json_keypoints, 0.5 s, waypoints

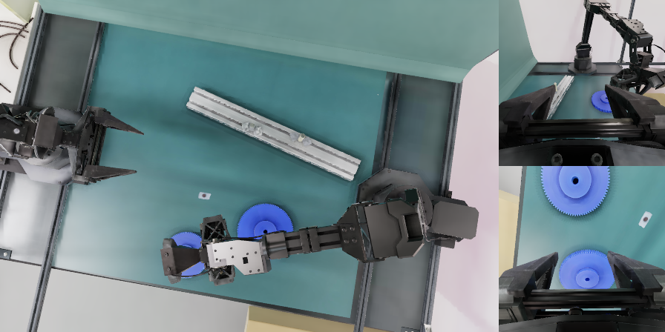R -176 -25 117, -4 7 -100, 93 37 -1, 72. L 2 176 308, 2 -100 -3, -100 -2 1, 73. Camera -68 -87 1115, 10 2 -99, 18 -98 0
{"right": {"points": [-171.6, -32.7, 236.5, -218.9, -41.7, 117.3, -133.0, -7.9, 116.4]}, "left": {"points": [-1.1, 295.5, 311.5, -45.0, 174.5, 308.2, 48.1, 176.6, 307.1]}}

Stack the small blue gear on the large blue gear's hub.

{"right": {"points": [-206.8, 35.2, 234.3, -257.1, 33.5, 115.7, -170.5, 69.5, 115.5]}, "left": {"points": [-1.1, 295.4, 311.7, -45.0, 174.5, 308.4, 48.1, 176.5, 307.2]}}
